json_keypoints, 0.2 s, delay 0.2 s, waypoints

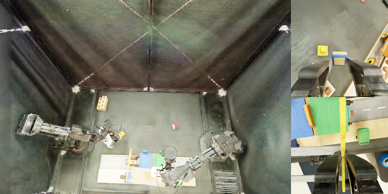R -183 -97 232, 16 -2 -99, -10 -99 0, 5. L 27 201 96, 19 -66 -73, -69 -61 38, 30. Camera -224 7 1240, 44 1 -90, 3 -100 0
{"right": {"points": [-202.0, -95.2, 350.2, -182.0, -85.1, 231.7, -184.6, -109.7, 231.7]}, "left": {"points": [5.1, 280.5, 183.6, 9.9, 185.8, 105.8, 44.9, 216.7, 86.7]}}

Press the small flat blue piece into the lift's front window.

{"right": {"points": [-260.3, -115.3, 345.6, -240.2, -106.7, 227.2, -242.1, -126.6, 227.1]}, "left": {"points": [-23.6, 287.1, 174.9, -8.9, 195.0, 98.9, 7.3, 204.9, 92.6]}}
